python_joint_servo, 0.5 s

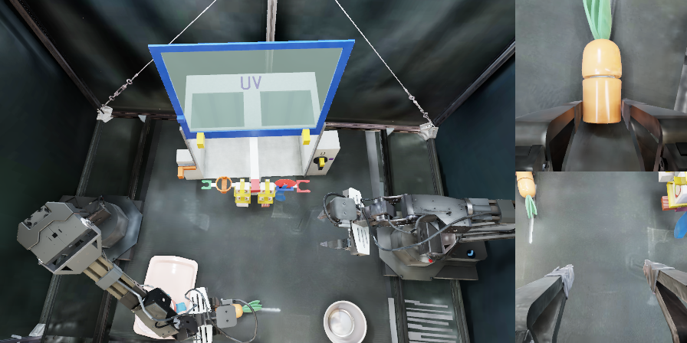R joints -2 -37 46 8 39 -7, -14 -164 226, -7 67 -74, 100 5 -5, 61. L joints -41 20 22 35 37 -80, -225 95 23, 10 -42 -90, -97 -22 -1, 35. Camera -192 -4 1000, 39 2 -92, 6 -100 1
right.servo_j([-0.034, -0.654, 0.805, 0.144, 0.673, -0.128])
right.gripper.move(0.061)
left.servo_j([-0.707, 0.347, 0.384, 0.606, 0.652, -1.395])
left.gripper.move(0.035)

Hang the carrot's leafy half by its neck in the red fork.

right.servo_j([0.126, -0.493, 0.950, 0.471, -0.010, -0.474])
right.gripper.move(0.062)
left.servo_j([-0.707, 0.335, 0.382, 0.597, 0.663, -1.384])
left.gripper.move(0.000)
